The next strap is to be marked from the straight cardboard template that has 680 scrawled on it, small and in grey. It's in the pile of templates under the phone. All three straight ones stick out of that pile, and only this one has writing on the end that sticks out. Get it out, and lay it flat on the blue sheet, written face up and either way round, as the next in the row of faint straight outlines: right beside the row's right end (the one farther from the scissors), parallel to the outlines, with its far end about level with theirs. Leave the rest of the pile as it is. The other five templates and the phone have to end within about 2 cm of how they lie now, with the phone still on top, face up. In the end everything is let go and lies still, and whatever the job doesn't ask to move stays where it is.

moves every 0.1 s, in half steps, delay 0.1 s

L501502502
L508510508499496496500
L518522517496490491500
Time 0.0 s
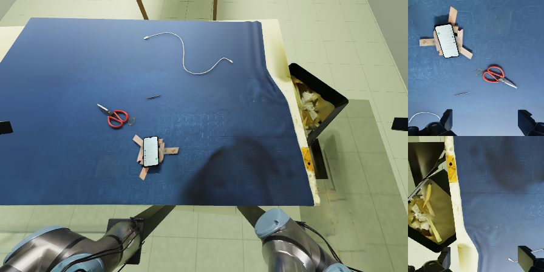C574 R601561275499588547400499500087 L396560275501588548400500502087

L530538526493484486500
L544556536491478479500
L558572546488470474500
L569588553487464470500
L580604556484458465500
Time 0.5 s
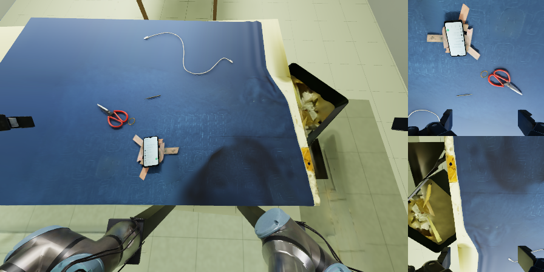C574 R601561275499588547400499500087 L401567280504589545401509491087

L589618556481452462500
L596632554478446459500
L601644549474442458500
L604654544470438457500
L605662534466434456500
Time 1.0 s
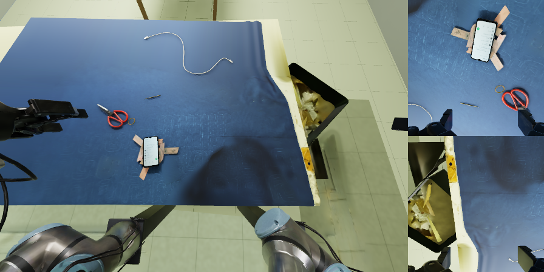C574 R601561275499588547400499500087 L415586289512592537411527463087

L606668523464432457500
L604670513461430459500
L601670501459428460500
L596670490458428464500
L590666478457428466500
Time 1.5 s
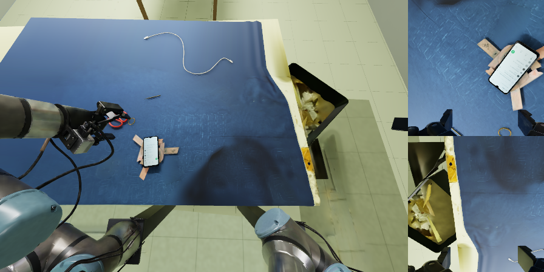C574 R601561275499588547400499500087 L431611291522594525438533429087

L584660470456428470500
L576652462455430474500
L569642456457434476500
L560630452458438481500
L553618448461442484500
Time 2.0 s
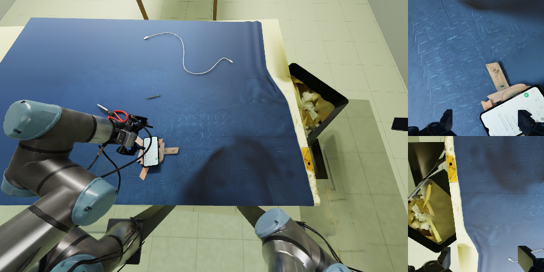C574 R601561275499588547400499500087 L443634287529595512473521406087

L544604449464448487500
L537590452468454489500
L530574456471462491500
L524558465477470492500
L515542473483478495500
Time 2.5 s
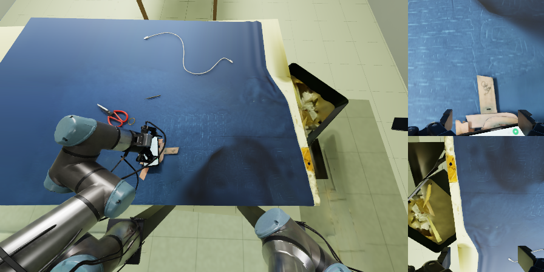C574 R601561275499588547400499500087 L448647280533594504496506400087

L511526482488486497500
L507516489494492498500
L503508495
L503504497
hold
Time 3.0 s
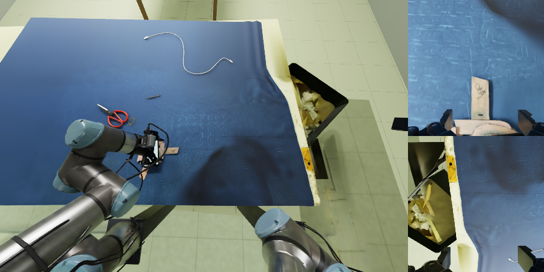C574 R601561275499588547400499500087 L450651278534594502504500400087

hold
hold
R497502505500498500500
R489508520500490500500
R475520541498480499500
R455536569496466499500
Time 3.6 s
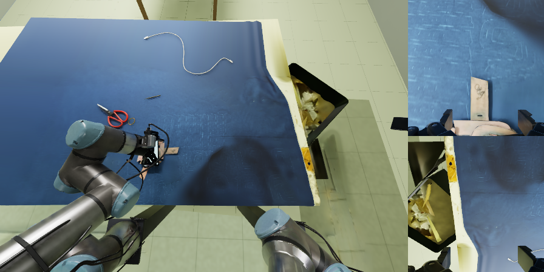C574 R601562276498588547400499498087 L450651277534594501504500400087

R428554595494452498500
R396574620495438497500
R359594637493426496500
R315616646493416494500
R345596612495434497500
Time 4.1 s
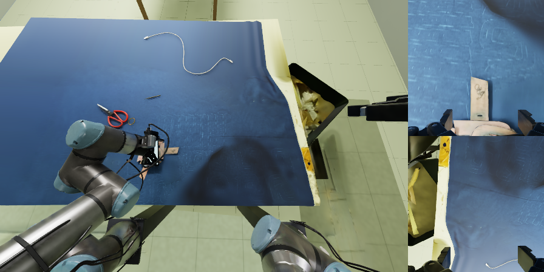C574 R587572292486590542405500469087 L450651277534594501504500400087

R309614607495428497500
R270636597495422495500
R310612572497436497500
R263636560495426495500
R321604536497446495500
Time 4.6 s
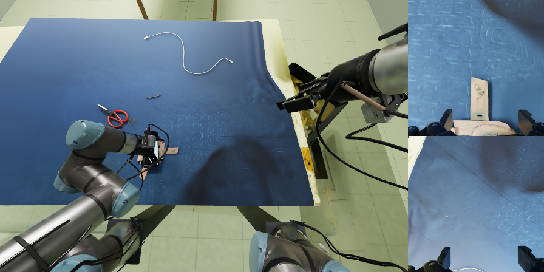C574 R557590307474591532423500436087 L450651277534594501504500400087

R273632522497434495500
R326600510497450495500
R275632493497438495500
R325604488497454497500
R280634465497442495500
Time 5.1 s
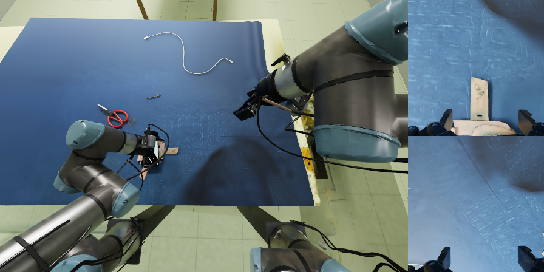C574 R527608310468592521446500416087 L450651277534594501504500400087

R331604466499456498500
R291632439499444496500
R265654410499436496500
R308628419499448496500
R298640396499444496500
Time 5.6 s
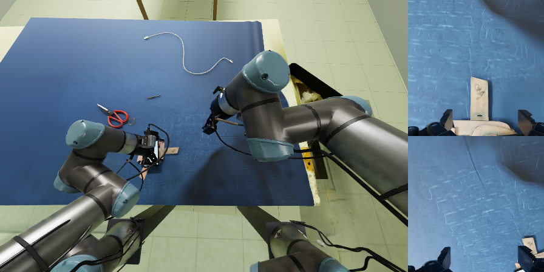C574 R496627302465593511472500404087 L450651277534594501504500400087

R308640380499444496500
R352610402499456496500
R362608396499458496500
R385594404499464498500
R407576420499472498500
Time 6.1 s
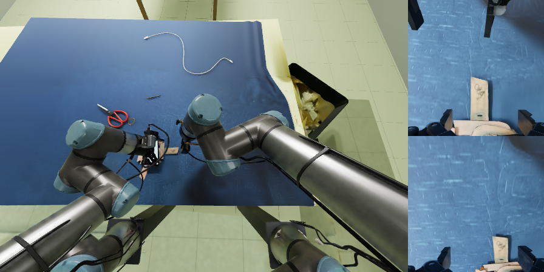C574 R471645287465594502496500400087 L450651277534594501504500400087

R436554444499480498500
R462532465500488500500
R480518482500494500500
R490508491
R495506495
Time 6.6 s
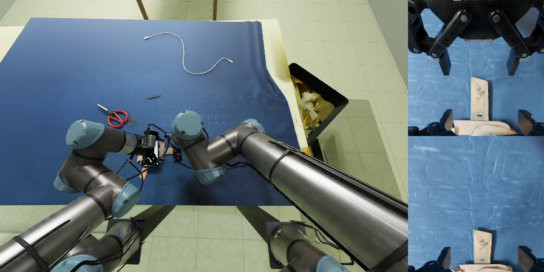C574 R464651280466594499504500400087 L450651277534594501504500400087

R497504497
R499504498
hold
hold
hold
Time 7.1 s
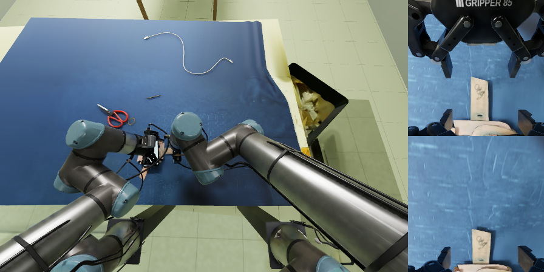C574 R463651279466594498504500400087 L450651277534594501504500400087

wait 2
R496506501500500500460 L501510502500500500466
R492514500500500500460 L503518505500500500466
R489520501500500500460 L504526507500500500466
R489518501 L502526507
R489518501500500500469 L503528505498498499481
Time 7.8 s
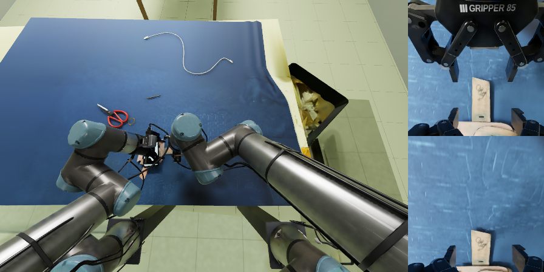C574 R463653279466594498504499400061 L451653278534594502504501400058

R489518503500500500484 L501528502498498501495
R489518503 L501528502
R489518503 L500528500
R489518501 L500526500
R491512502 L501520498
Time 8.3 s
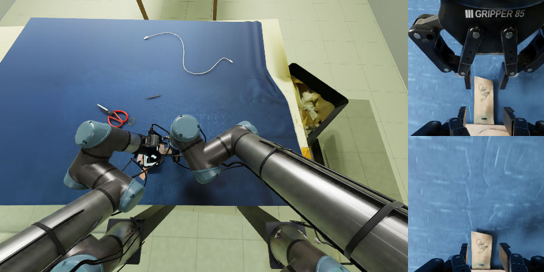C574 R461656279466594498504499400045 L451656279534594502505500400053

R493512502 L501518498
R495510503 L501518498
R495510503 L501518498
R498510501 L501518498
R498510501 L499518498
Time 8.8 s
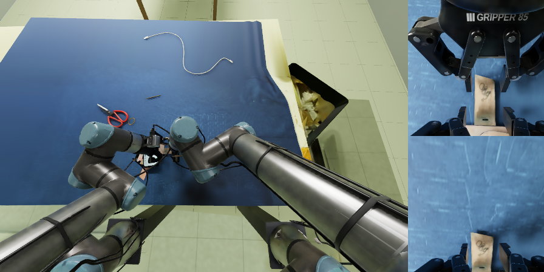C574 R460658279466594498504499400045 L451659279534594502505500400053

R498510501 L499516496
R498510501 L499514496
R499510502 L499514496
R499508502 L499512498
R500508500 L501512498
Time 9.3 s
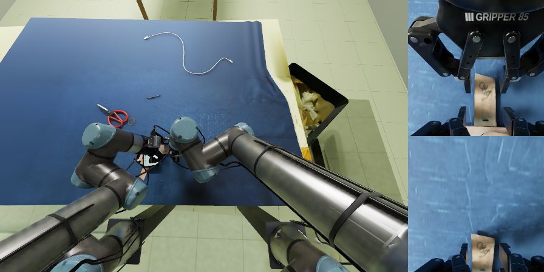C574 R460660279466594498504499400045 L451661279534594502505500400053

R500508500 L501512498
R500508500 L501512498
R500508500 L499512496
R500506500 L499512496
R500504500 L499512496
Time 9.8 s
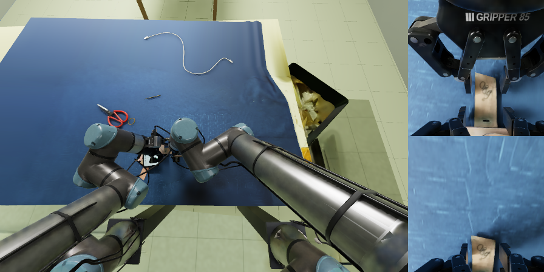C574 R460661279466594498504499400045 L451662279534594502505500400053

L499512498
L499512498
L499510498
L499508498
L499506498
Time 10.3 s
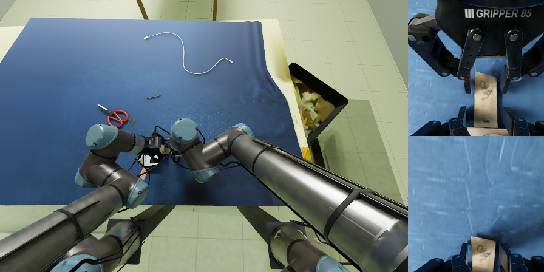C574 R460661279466594498504499400045 L451663279534594502505500400053

L499504498
L499504496
L499504496
L499504496
L499504496
L499504496
L499504496
L499504496
L499504496
L499504496
R500500500500500500460 L499502496
R500500500500500500460 L499500496
R500500500500500500460 L499498496
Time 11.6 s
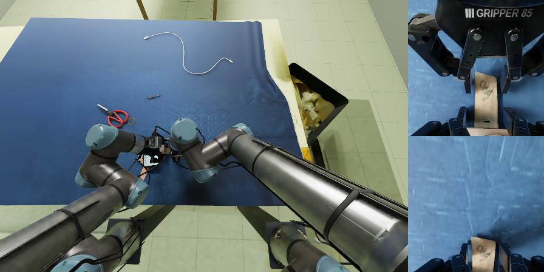C574 R460661279466594498504499400045 L451663279534594502505500400054

L499496496
R500500500500500500467 L499496498
R500500500500500500470 L501496498
R500500500500500500470
R500500500500500500470
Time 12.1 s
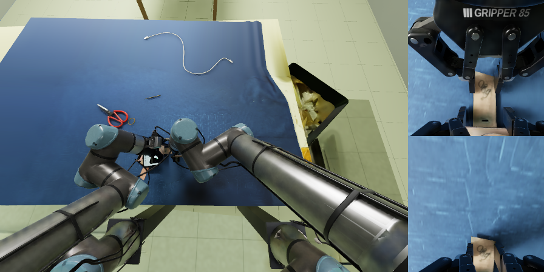C574 R460661279466594498504499400031 L451663279534594501505499400054

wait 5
R500498500 L496500501
R500496500 L492500500
R500496500 L488500499
R500496500 L485500500
R500496500 L488500499
R499496502 L492500498
R499496502 L494504498
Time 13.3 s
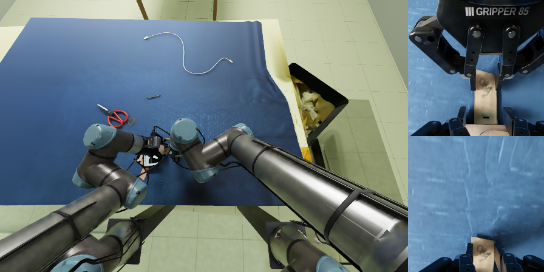C574 R460661279466594498504499400031 L450662279534594501505500400054

R499496502 L497508497
R499496502 L499508498
L499510498
R512498503 L499508498
R524500502 L499508498
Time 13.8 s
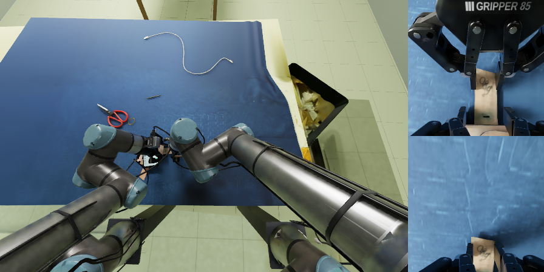C574 R460660279466594498504499400031 L450662279534594502505500400054

R534500503 L499506498
R545504501 L497506497
R539504500 L497504497
R541504500 L499502498
R543504501 L499502498
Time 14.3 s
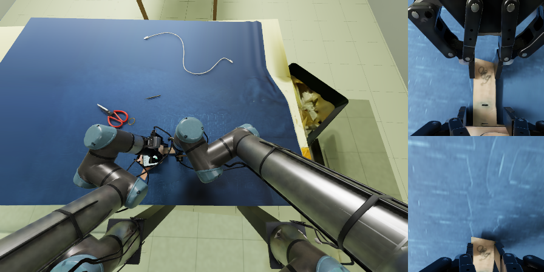C574 R465660280466594498504500400031 L450663279534594502505500400054

R546504499 L499502498
R549504500 L499502498
R549504500 L497502497
R551504501 L497502497
R552504499 L497502497
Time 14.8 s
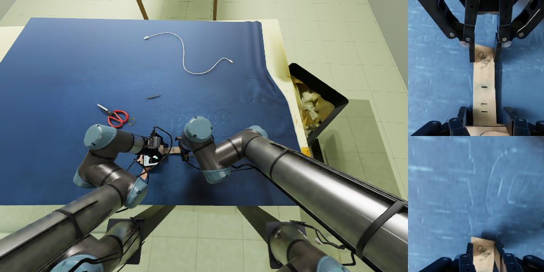C574 R472660280466594498504500400031 L450663279534594502505500400054

R552504499 L497502497
R544504499 L499502498
R544504499 L499502498
R544504499 L499502498
R546504499 L497502497
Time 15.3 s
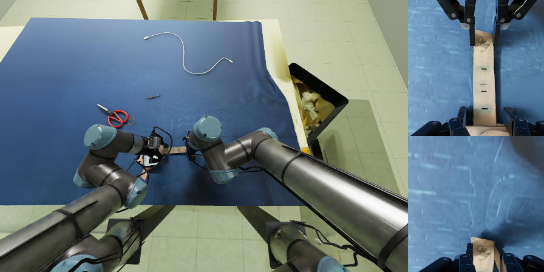C574 R478660281466594498504500400031 L450663279534594502505500400054

R549504500 L497502497
R550504499 L497502497
R552504499 L497502497
R552506499 L499502498
R552506499 L499502498
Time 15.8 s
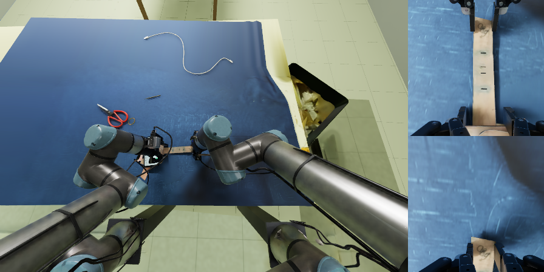C574 R485660281466594498504500400031 L450663279534594502505500400054

R542506498 L497502497
R538494497 L499490498
R532484498 L499478498
R530476497 L501466498
R530470497 L504456501
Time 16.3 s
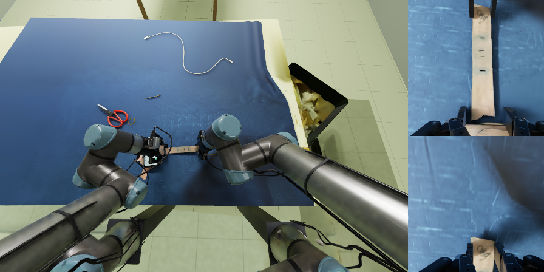C574 R491659281466594498504500400031 L449662278534594501505499400054

R530468497 L505450503
R530466497 L505448503
R530466497 L505446503
R530464497 L505446503
R525472498 L505456503
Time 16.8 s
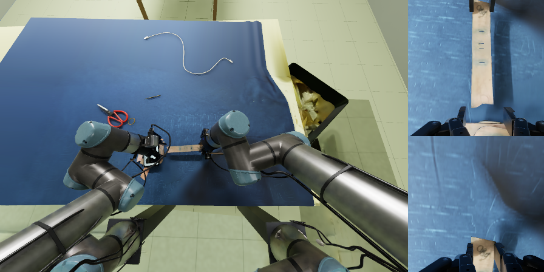C574 R495653282466594498504500400031 L450655279534594501505499400054

R519482499 L503468503
R511492497 L503478503
R507498498 L503486503
R503502497 L503492503
R503502497 L501494502
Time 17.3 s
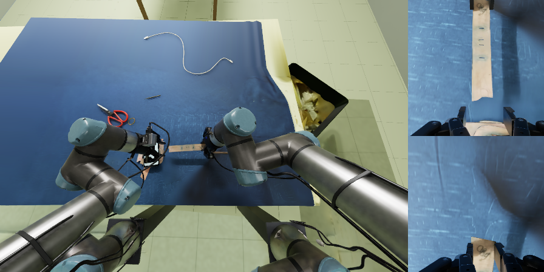C574 R498650282466594498504500400031 L450652279534594501505499400054

L501494502
L501496502
hold
hold
hold
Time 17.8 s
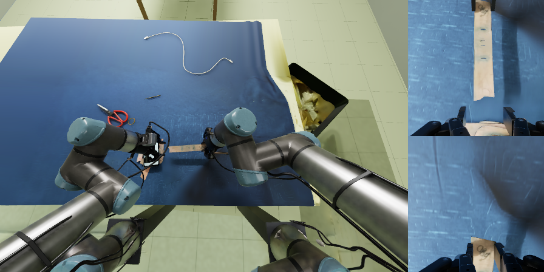C574 R498651281466594498504499400031 L450651279534594501505500400054

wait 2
R509500504500514500490 L494492498
R521500506500530500490 L488482499
R533500509500546500490 L482474499
R543500511501556498490 L477468500
R546500512501562498490 L475464500
R548500513500564500490 L475462500
R549500511500564500490 L473462499
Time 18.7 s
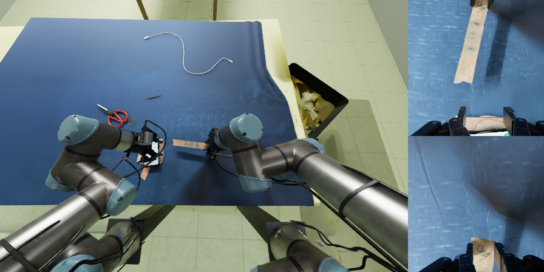C574 R503651283467594507478499402031 L448647279534594501505500400054

R551500511502564501490 L473462499
R551500511502564501490 L473462499
R551500511500566500490 L473462499
R551500511500566500490 L473462499
R551500511500566500490 L473462499
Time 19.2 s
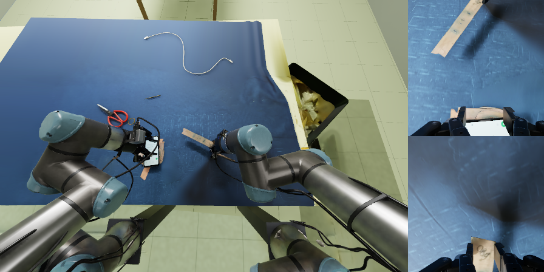C574 R510651284471594518447500415031 L444641279534594501505500400054

R551498511500566500490 L475462500
R551498511500566500490 L475462502
R551498511500566500490 L475462502
R551500511500566500490 L473462501
R551500511500564500490 L473462499
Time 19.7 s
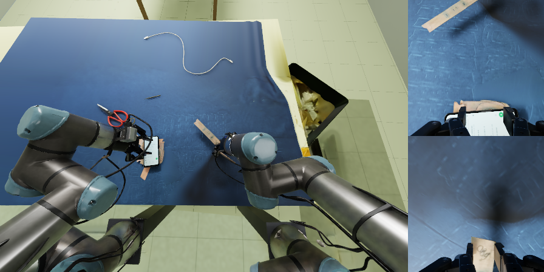C574 R518651286478594526422499438031 L440635279534594501505500400054

R551500511500564500490 L473462499
R551502511501564498490 L473462499
R549502511501564498490 L475462500
R539502508501550498490 L480470499
R533506507502546501490 L482472499
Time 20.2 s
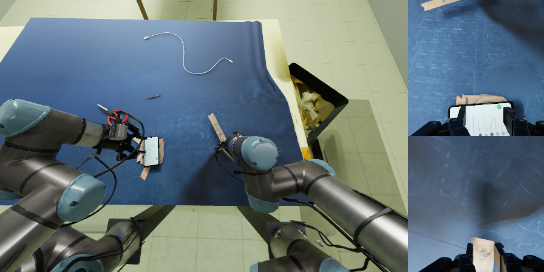C574 R525651288489594532406500467031 L436630279534594501505500400054

R531510506500544500490 L484474500
R528512505500540500490 L484476500
R526516505500540500490 L484476500
R522520504500536500490 L484478500
R518522503500534500490 L485480500
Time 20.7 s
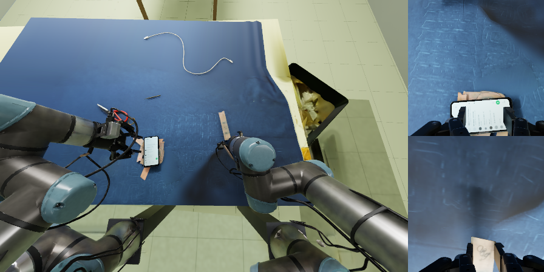C574 R530653288496594534401500488031 L434626279534594501505500400054

R514520502500530500490 L487482501
R510520501500522500490 L487482501
R508520500500514500490 L490484499
R506518500500508500490 L490484499
R504518499 L490486499
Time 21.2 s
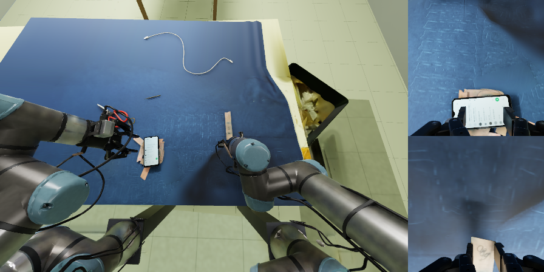C574 R531655289500594534400499501031 L432623279534594501505500400054

R502516499 L492488500
R502516499 L492490500
R502514501 L494492500
R502512501 L494494498
R502510501 L496496499
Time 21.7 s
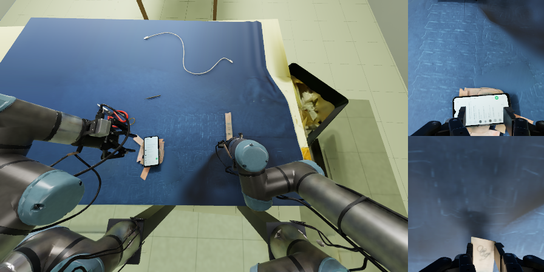C574 R531657289500594534400499501031 L431622279534594501505500400054

R502510501
R502510499
R502510499
R502510499
R502510501
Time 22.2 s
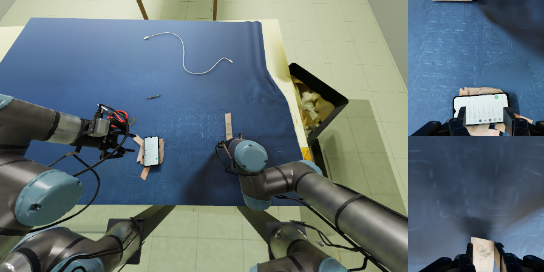C574 R531659289500594534400499501031 L431621279534594501505499400054

R502510501
R502510501
R502510501
R502510501
R502508501
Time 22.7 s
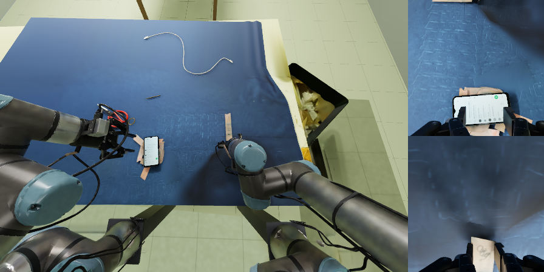C574 R531660289500594534400499501031 L431621279534594501505499400054

R502506499
R502504499
R502504499
hold
hold
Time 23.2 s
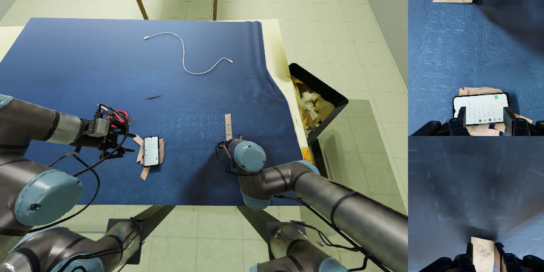C574 R532661289500594534400499501031 L431621279534594501505499400054

hold
hold
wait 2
R500500500500500500530
R500500500500500500530
R500500500500500500530
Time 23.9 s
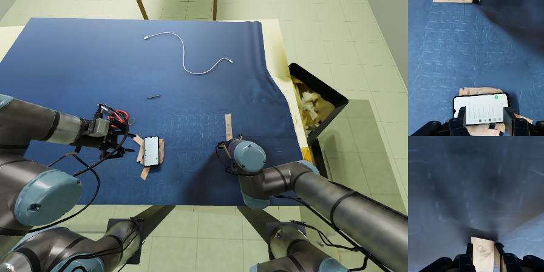C574 R532661289500594534400499501031 L431621279534594501505499400054

R500500500500500500530
R500500500500500500527
R500500500500500500510
R500500500
hold
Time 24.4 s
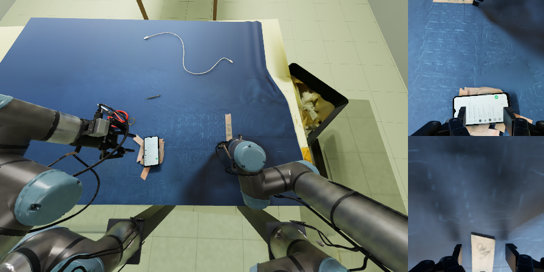C574 R532661289500594534400499501060 L431621279534594501505499400054

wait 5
R499488496
R498476491
R499466489
R498458485
R498454483
R498452483
R500462485
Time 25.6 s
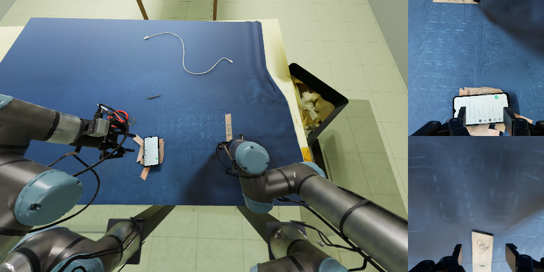C574 R532656287500594534400500501060 L431621279534594501505499400054

R498462485
R498460485
R498458485
R498454483
R498452483
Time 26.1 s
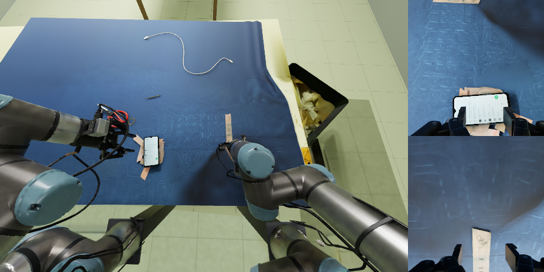C574 R532650284500594534400500501060 L431621279534594501505499400054

R498450485
R497460489
R498470493
R497480495
R498488499
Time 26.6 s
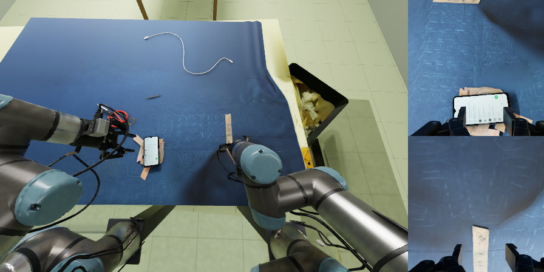C574 R532645282500594534400500501060 L431621279534594501505499400054

R498492499
R498494501
R498496501
R498496501
hold
hold
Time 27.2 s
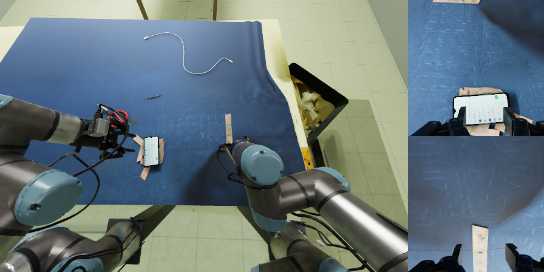C574 R532644282500594534400500501060 L431621279534594501505499400054

hold
hold
hold
hold
hold
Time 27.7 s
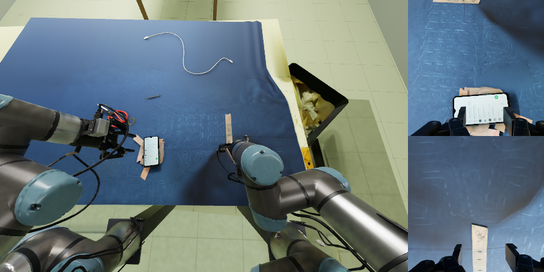C574 R532644282500594534400499501060 L431621279534594501505499400054

hold
hold
hold
hold
hold
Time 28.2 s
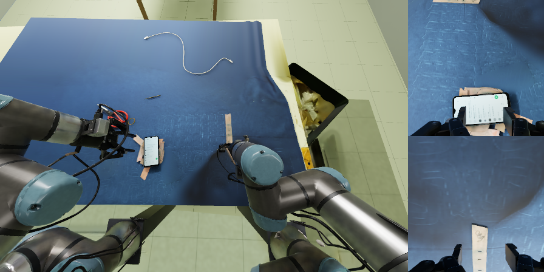C574 R532644282500594534400499501060 L431621279534594501505499400054

hold
hold
hold
